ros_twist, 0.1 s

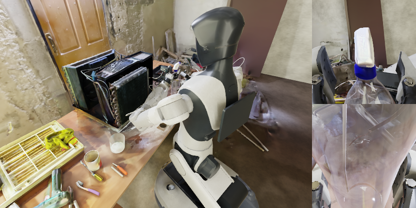R 428 -177 89, 14 98 -12, 99 -14 2, 81. L 426 -170 269, 22 -82 52, -96 -26 0, 79. Camera -408 651 809, 63 -48 -61, -60 -80 0

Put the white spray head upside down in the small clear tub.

right_twist: {linear: {x: -0.007, y: 0.006, z: -0.009}, angular: {x: 0.00, y: 0.00, z: 0.00}}
right_gripper: {position: 0.040}
left_twist: {linear: {x: 0.001, y: 0.006, z: 0.002}, angular: {x: 0.00, y: 0.00, z: 0.00}}
left_gripper: {position: 0.079}
